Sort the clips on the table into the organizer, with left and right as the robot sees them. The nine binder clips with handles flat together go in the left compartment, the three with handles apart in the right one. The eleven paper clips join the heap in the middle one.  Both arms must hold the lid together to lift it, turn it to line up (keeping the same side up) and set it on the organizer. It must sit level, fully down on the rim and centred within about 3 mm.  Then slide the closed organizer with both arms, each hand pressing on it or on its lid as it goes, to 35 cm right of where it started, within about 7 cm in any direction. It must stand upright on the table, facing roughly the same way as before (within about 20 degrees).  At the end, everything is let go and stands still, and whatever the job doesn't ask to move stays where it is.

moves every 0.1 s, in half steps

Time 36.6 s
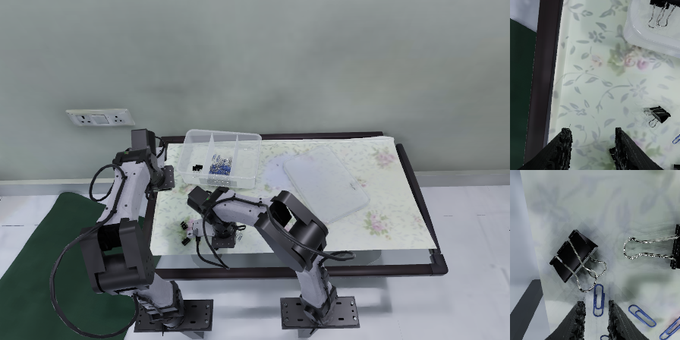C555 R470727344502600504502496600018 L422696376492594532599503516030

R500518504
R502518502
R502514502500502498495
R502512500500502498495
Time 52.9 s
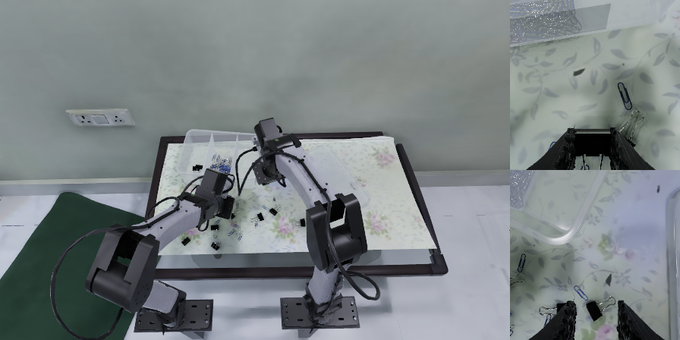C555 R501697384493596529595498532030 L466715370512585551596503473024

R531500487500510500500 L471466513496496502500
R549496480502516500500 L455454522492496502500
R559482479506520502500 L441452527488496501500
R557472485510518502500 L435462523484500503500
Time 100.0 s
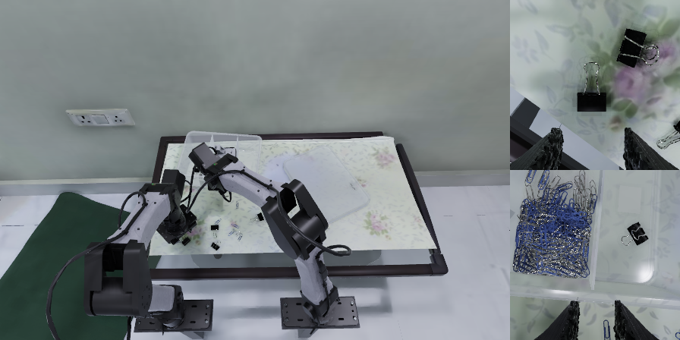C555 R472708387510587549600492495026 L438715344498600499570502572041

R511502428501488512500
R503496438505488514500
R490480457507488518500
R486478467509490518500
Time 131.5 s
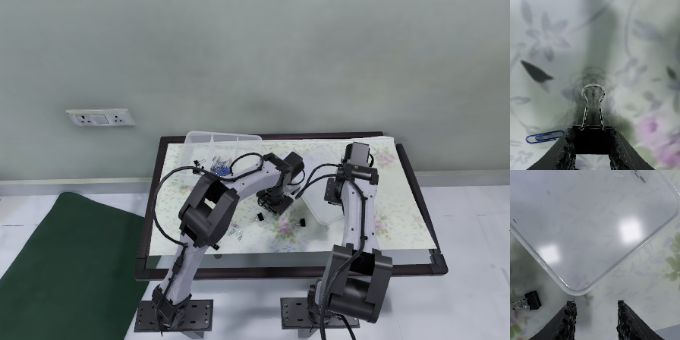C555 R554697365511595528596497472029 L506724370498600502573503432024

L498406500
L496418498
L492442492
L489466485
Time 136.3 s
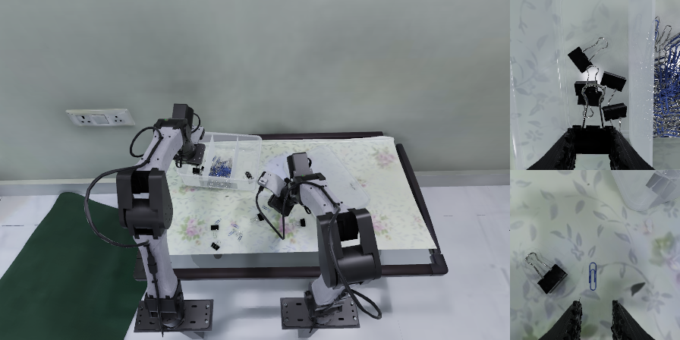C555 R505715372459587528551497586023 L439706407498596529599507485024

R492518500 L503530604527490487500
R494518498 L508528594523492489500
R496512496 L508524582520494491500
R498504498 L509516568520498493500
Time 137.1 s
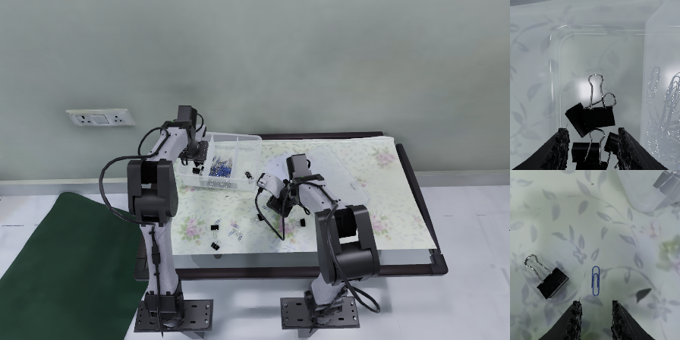C555 R504717372458587527550498587023 L440716417499594534599505490034

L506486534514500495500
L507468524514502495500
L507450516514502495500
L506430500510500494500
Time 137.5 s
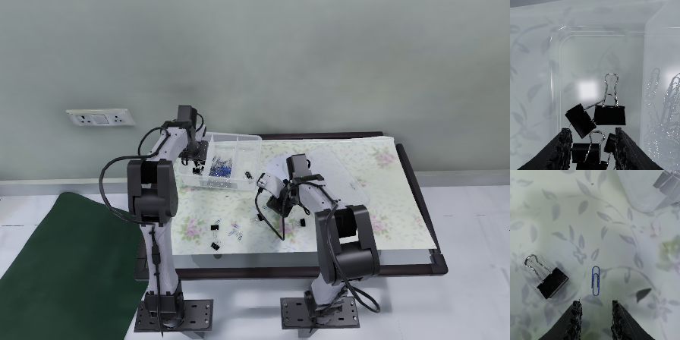C555 R504717372458587527550498587023 L440716418499594534599505490030

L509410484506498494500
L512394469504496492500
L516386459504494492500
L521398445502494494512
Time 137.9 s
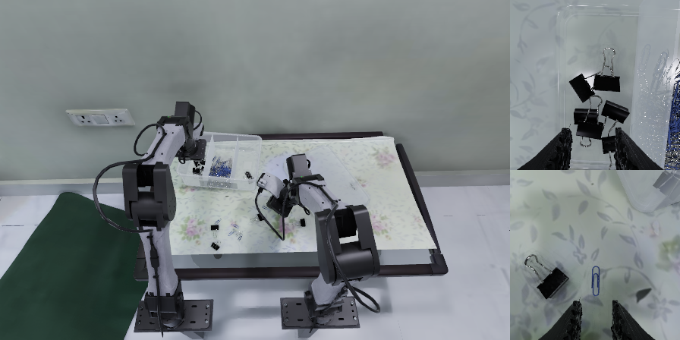C555 R504717372458587527550498587023 L440709412498596530600504492030

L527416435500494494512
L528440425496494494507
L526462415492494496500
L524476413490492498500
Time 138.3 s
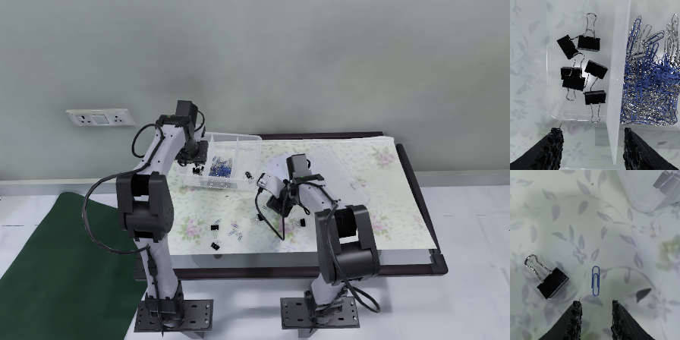C555 R504717372458587527550498587023 L444700401499597525600502495041

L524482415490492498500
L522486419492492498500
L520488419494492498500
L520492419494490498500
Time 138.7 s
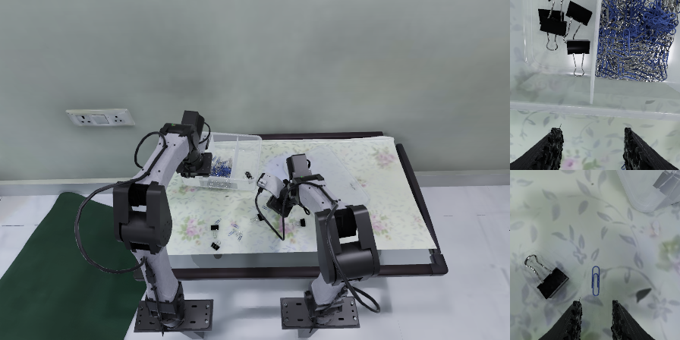C555 R504717372458587527550498587023 L448701388499598517600501497041

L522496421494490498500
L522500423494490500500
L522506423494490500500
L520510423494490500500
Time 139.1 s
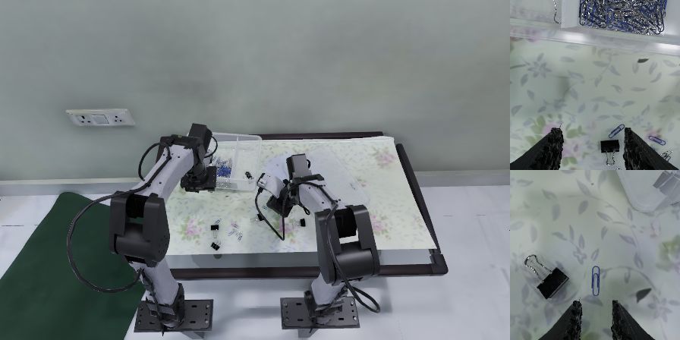C555 R504717372458587527550498587023 L453703375499599511600501500041

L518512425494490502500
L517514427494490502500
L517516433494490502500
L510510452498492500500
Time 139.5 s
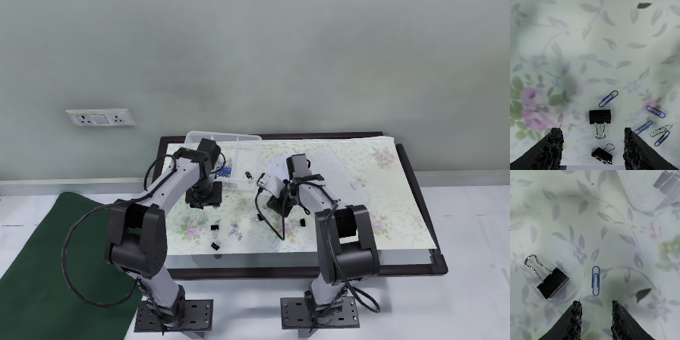C555 R504717372458587527550498587023 L456707365498600504600502503041

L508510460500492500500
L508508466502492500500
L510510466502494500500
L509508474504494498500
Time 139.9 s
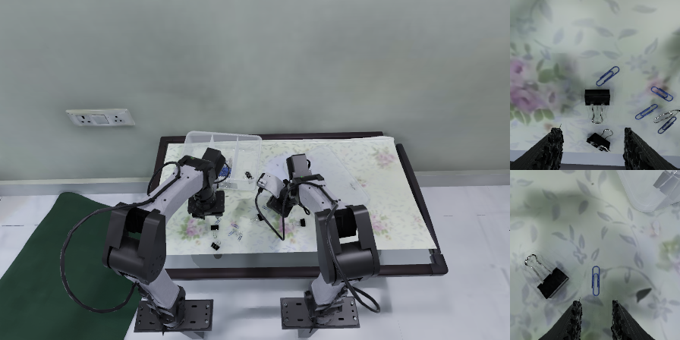C555 R504717372458587527550498587023 L458710358497600499600503505041

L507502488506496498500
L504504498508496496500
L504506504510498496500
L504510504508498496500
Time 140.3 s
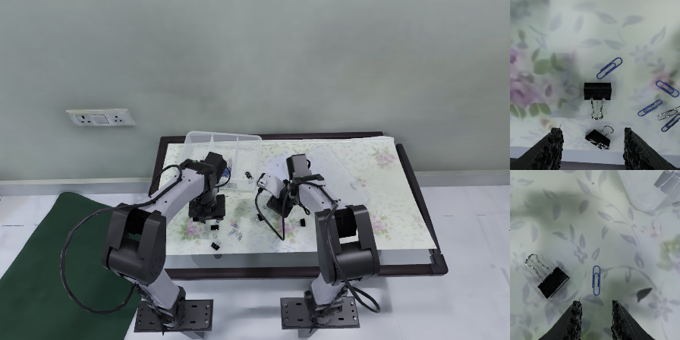C555 R504717371458587526550498587023 L458712355496600497600504507041

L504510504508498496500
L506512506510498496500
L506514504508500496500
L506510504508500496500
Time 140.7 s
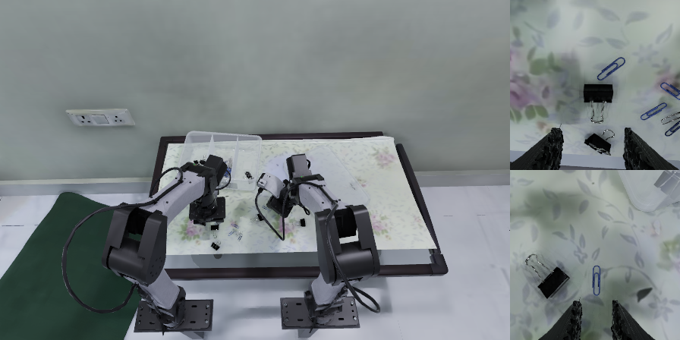C555 R504717371458587526550498587023 L458714354496600497600504508041

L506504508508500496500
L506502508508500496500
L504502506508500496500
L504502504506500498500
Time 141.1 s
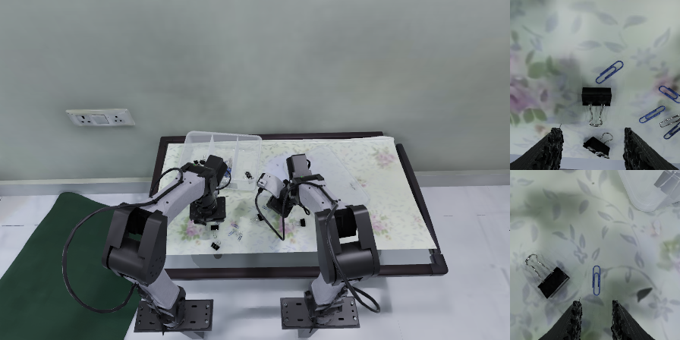C555 R504717371458587526550498587023 L458714355497600498600504508041

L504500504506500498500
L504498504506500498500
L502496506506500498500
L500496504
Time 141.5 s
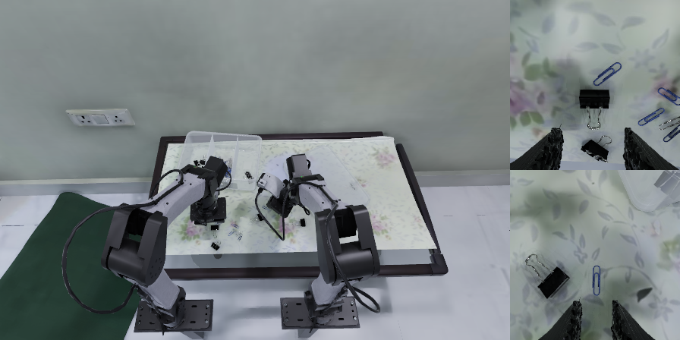C555 R504717371458587526550498587023 L459715355497600500600503508041

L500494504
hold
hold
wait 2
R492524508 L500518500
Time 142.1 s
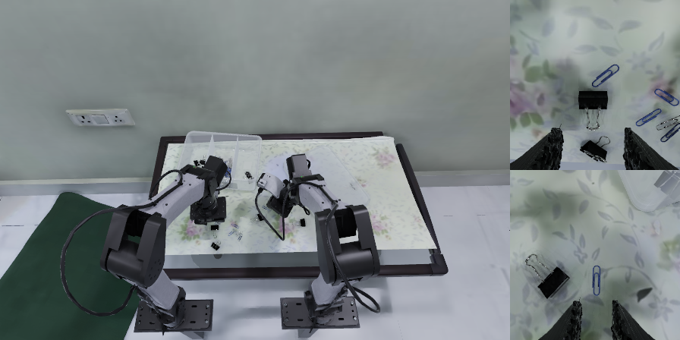C555 R504718371458587526550498587023 L459715355498600501600502508041

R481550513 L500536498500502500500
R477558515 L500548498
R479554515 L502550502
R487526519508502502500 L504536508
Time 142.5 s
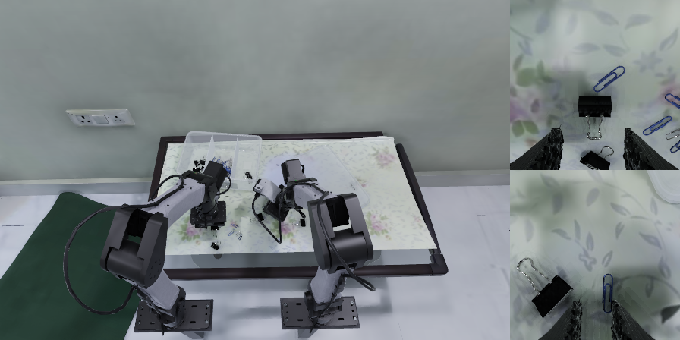C555 R501726371458588522548501587023 L459719354498600502600502508041

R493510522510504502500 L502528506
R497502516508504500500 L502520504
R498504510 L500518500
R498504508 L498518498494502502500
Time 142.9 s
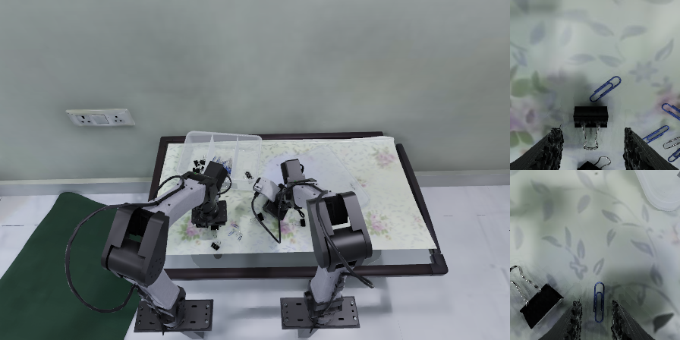C555 R501726373457587525549499587023 L459720356499600504600501508041

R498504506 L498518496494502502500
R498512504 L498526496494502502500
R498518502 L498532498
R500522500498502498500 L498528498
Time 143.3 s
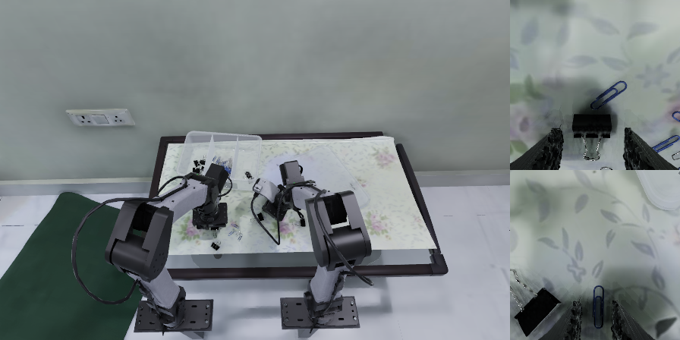C555 R500727373457587526550498587023 L459724355498600501600502508041

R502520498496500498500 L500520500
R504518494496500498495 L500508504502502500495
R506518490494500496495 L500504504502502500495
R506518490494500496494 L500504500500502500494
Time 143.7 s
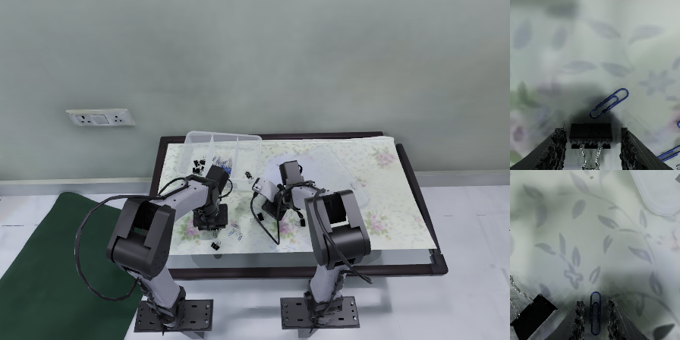C555 R500728374456586527550498587018 L459725355498600501600502508036

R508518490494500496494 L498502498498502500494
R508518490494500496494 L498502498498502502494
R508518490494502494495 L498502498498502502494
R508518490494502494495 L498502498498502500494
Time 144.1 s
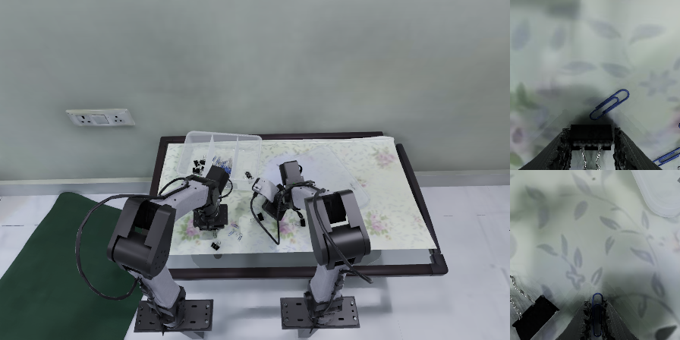C555 R500728374456586527549499587010 L459726355498600501600502507029

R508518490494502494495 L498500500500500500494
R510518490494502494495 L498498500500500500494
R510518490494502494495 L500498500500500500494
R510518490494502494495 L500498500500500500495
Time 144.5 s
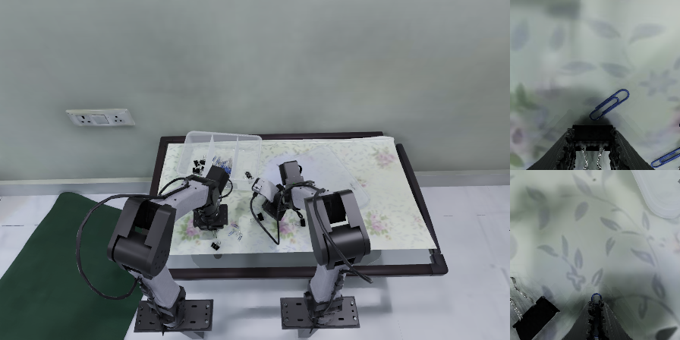C555 R499728374456586527549499587006 L459726355498600501600502507024

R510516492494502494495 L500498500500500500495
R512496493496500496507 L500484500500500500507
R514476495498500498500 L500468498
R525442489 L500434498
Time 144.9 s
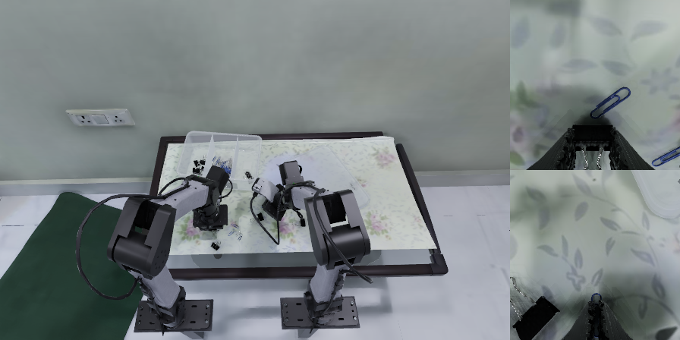C555 R500728374456586526550499587006 L459725355497600500600503507024

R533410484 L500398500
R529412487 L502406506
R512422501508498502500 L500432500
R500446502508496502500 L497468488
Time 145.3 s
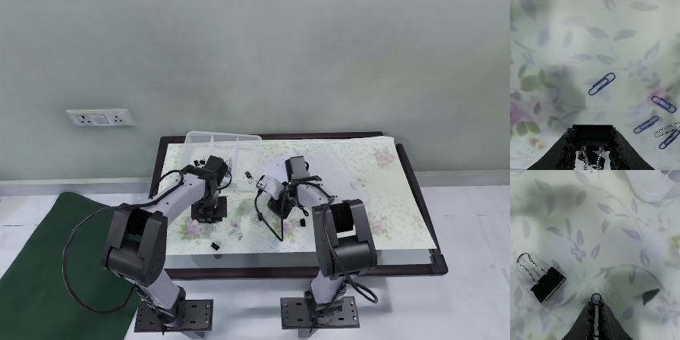C555 R504721372459588525551500586006 L459715357498600503600502507024

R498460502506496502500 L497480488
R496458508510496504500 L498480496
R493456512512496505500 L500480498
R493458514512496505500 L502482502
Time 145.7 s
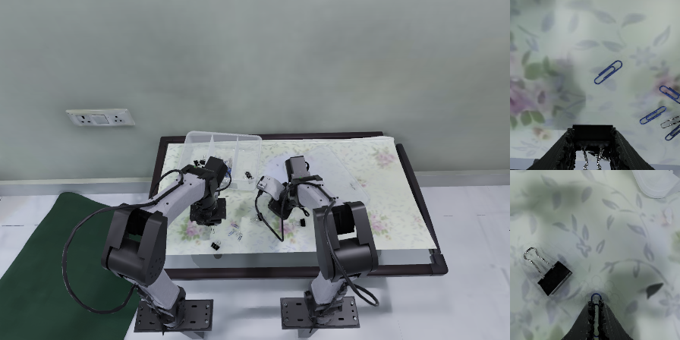C555 R504720371459588524551500586006 L458715354497600499600503507024

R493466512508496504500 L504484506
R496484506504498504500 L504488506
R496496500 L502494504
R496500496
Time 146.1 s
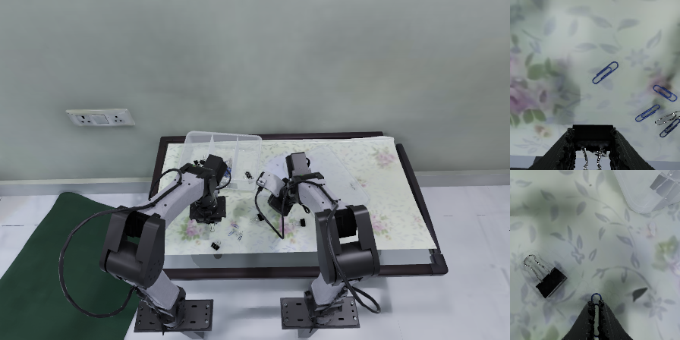C555 R504716372459587527550497587006 L459713355498600501600502507024

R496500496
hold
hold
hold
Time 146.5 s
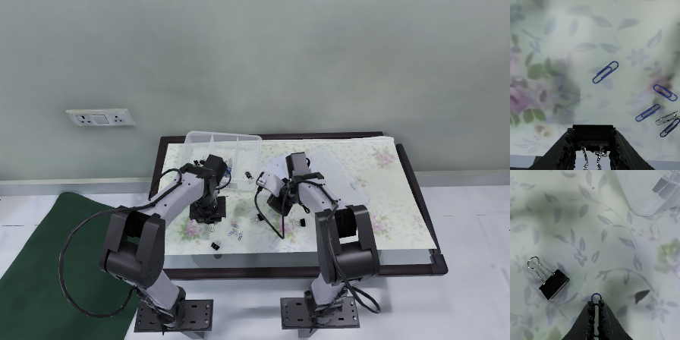C555 R504716372458587526550498587006 L459713355497600501600502507024

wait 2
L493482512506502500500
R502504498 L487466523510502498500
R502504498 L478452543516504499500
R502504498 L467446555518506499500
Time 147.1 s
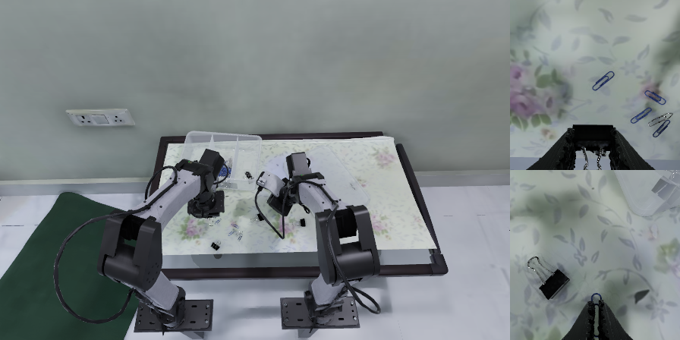C555 R504716372457587526550498587006 L458708359499600507600500506024

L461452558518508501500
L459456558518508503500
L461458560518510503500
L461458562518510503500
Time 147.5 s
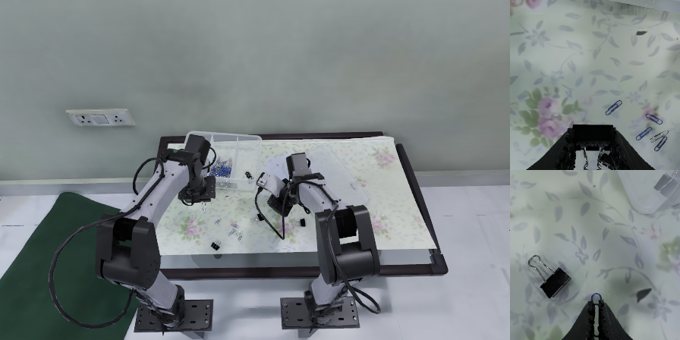C555 R504716371457587526550498587006 L453701367501599516600499504024

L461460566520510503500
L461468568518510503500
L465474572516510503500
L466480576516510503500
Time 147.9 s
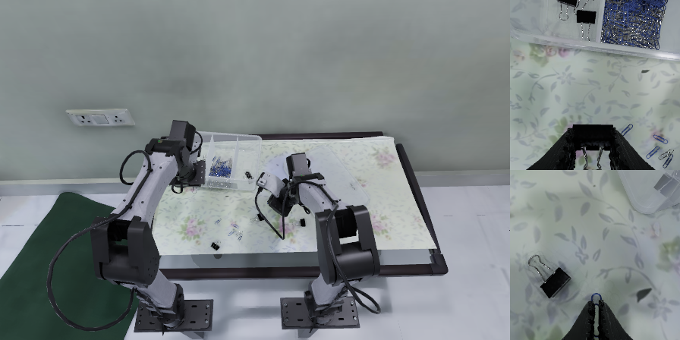C555 R504717371458587526550498587006 L446692376501596528600499501024

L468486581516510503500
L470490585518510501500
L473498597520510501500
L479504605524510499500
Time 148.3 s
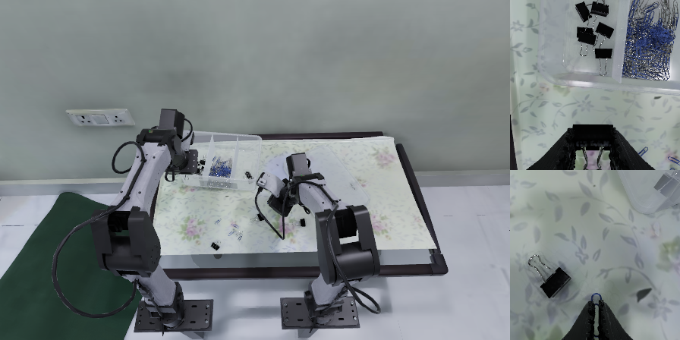C555 R504717371458587526550498587006 L440688387499594535600502497024

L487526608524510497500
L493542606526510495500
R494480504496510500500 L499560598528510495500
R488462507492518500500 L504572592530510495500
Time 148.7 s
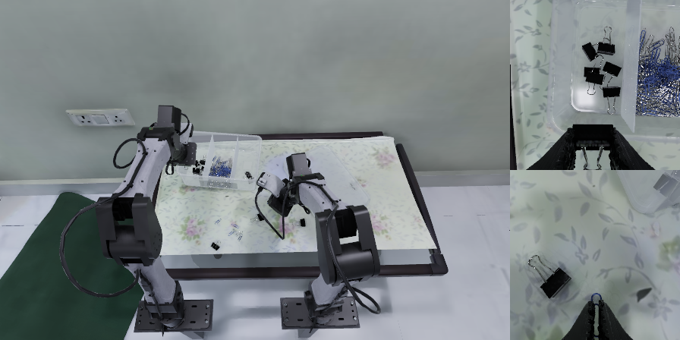C555 R504716371457587526551500586006 L438692398500590544600503494024

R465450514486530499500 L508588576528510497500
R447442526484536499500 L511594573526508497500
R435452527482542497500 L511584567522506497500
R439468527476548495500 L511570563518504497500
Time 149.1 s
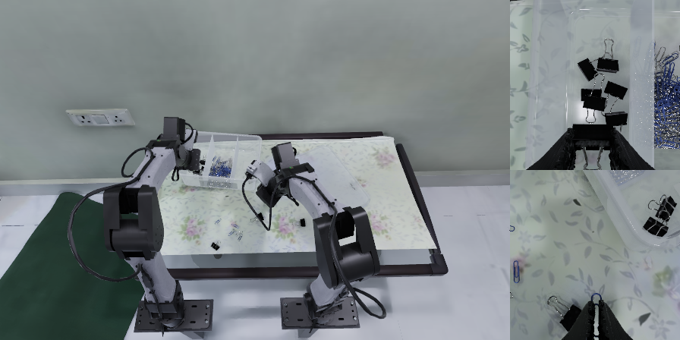C555 R494706375458586529561504579006 L438704404500587550600504492024

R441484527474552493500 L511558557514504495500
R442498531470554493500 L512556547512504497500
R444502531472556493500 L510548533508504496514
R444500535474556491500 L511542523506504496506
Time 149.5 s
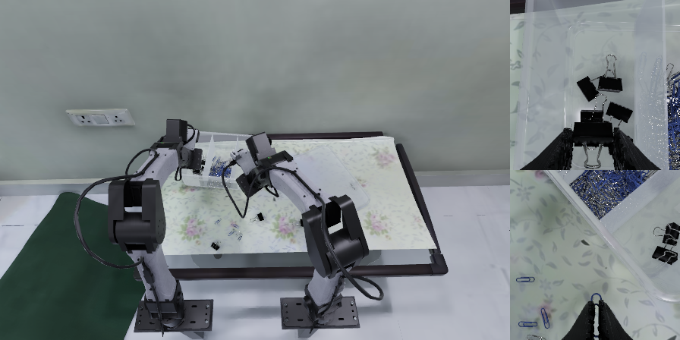C555 R483702379462588528574511566006 L438708408501585553600504492028

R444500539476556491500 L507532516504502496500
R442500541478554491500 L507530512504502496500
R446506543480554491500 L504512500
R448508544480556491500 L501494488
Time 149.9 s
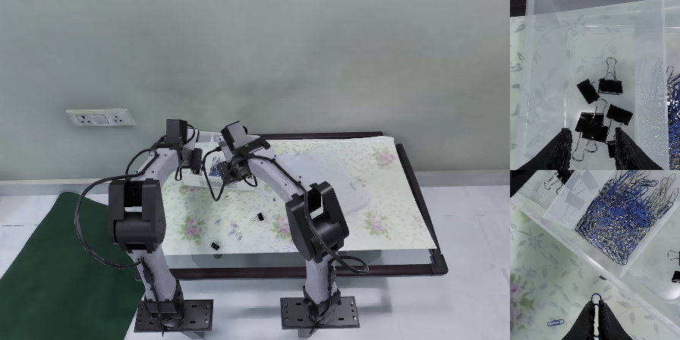C555 R469698387467590528587518545006 L438708408501584554600504492030

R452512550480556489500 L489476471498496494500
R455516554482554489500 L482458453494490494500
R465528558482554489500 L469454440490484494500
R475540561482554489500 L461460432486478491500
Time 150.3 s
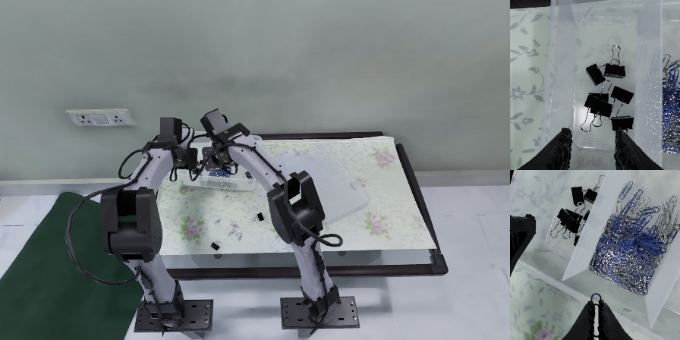C555 R459696397471591529595523523006 L435701402499586552600504495030

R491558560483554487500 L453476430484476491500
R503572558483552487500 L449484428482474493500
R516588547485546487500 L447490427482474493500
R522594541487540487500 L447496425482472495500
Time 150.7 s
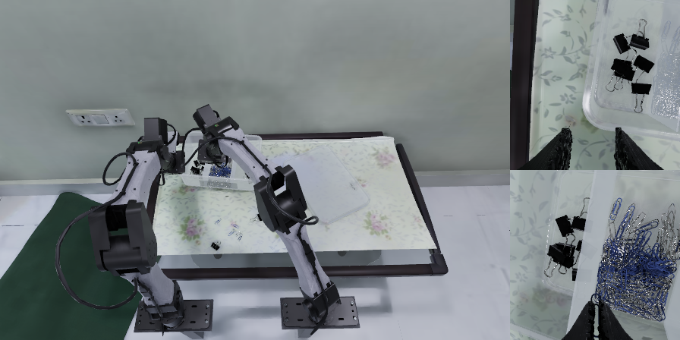C555 R456703405477593528597524502006 L427695392496589545600502506030

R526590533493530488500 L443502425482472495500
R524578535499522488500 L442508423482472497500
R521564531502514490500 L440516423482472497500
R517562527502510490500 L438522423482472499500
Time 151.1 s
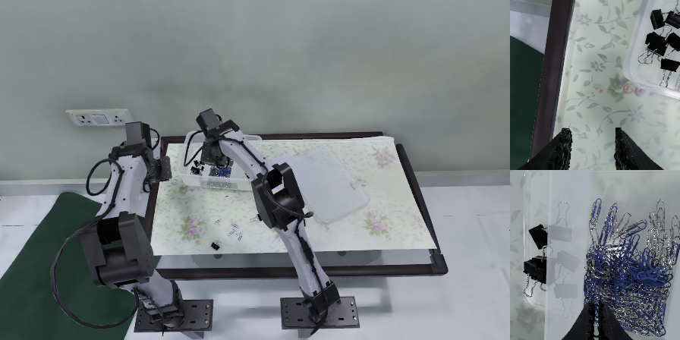C555 R457710408479594527597523494006 L419693382492592538598501519030

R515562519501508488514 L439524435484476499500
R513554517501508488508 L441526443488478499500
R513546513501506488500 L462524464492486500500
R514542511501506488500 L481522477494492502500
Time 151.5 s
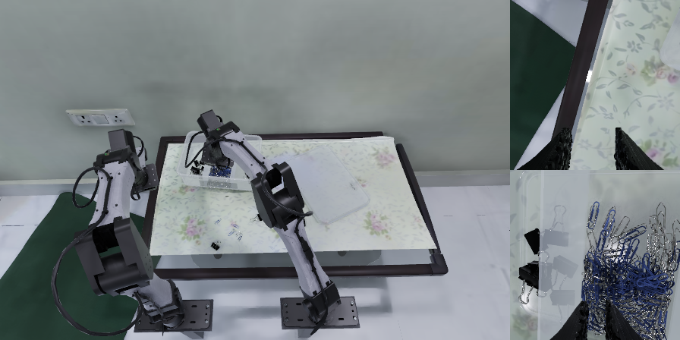C555 R457711409479594528597524493014 L411694375489594532596501529030

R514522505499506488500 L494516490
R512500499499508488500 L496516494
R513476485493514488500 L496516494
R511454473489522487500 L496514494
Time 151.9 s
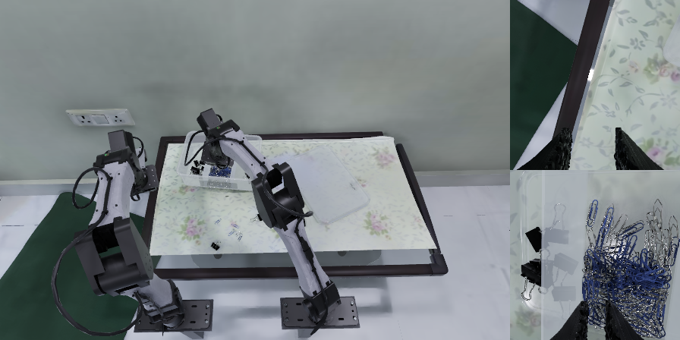C555 R458710409479594527597524492014 L410694374489594532596502529030

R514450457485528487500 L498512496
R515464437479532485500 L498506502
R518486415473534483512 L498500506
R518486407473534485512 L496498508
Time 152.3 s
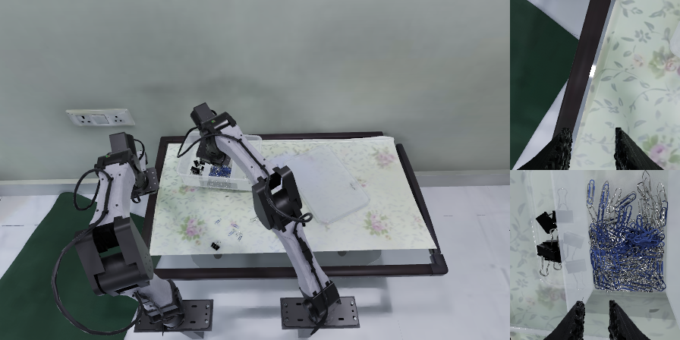C555 R457702401483596520595522477022 L410696373488595529596503529030

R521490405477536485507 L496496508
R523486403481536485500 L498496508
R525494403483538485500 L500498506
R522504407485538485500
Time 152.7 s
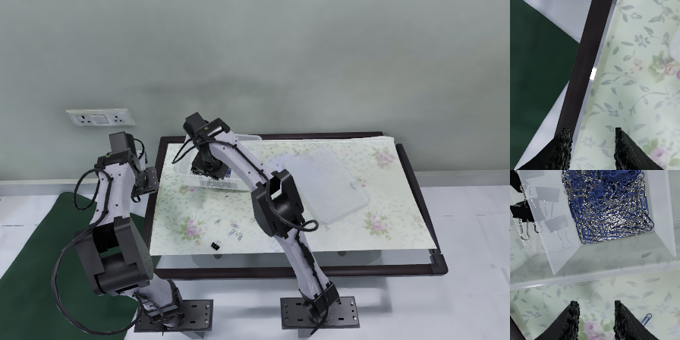C555 R457701387487599511590517461025 L410696373488594531595503530030

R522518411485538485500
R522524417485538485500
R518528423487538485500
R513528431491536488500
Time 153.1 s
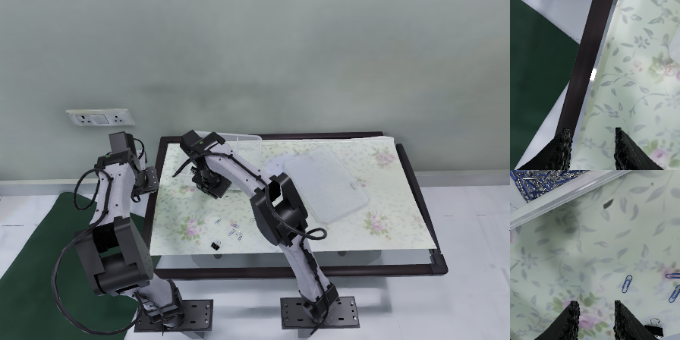C555 R459707374493600501583506445025 L410696374487594531595503530030

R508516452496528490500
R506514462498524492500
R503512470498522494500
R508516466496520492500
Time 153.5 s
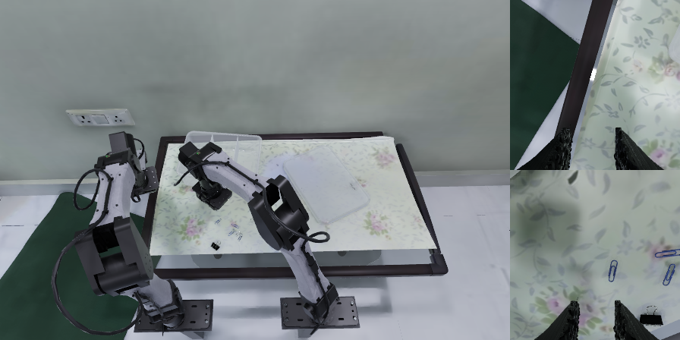C555 R460711367496600498577502436025 L410696374487594531595503530030

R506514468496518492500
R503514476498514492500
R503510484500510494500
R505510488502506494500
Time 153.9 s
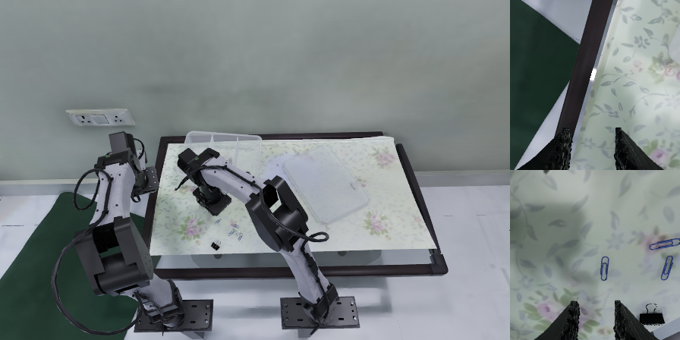C555 R460714365497600496573499431025 L410696374487594531595503530030

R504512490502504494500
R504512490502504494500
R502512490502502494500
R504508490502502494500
